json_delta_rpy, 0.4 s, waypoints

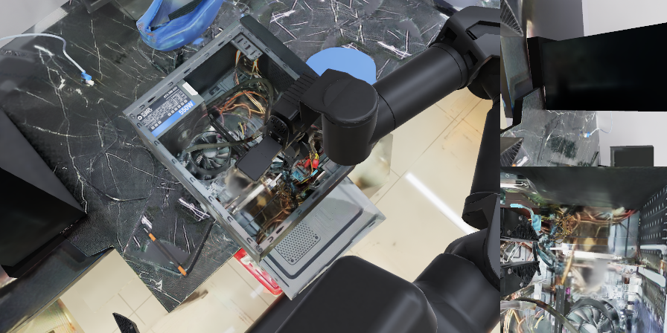R 356 -205 168, 2 2 -100, 99 11 3, 25. L 363 294 138, 96 -13 -25, -14 -99 -2, 108. Camera 169 47 1014, 23 -22 -95, -68 -74 0

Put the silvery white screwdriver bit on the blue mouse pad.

{"right": {"position": {"x": -10.6, "y": -5.6, "z": -93.3}, "rotation": {"roll": -1.8, "pitch": 1.1, "yaw": 0.8}, "grip": 0.24}, "left": {"position": {"x": 0.0, "y": -0.2, "z": 0.1}}}
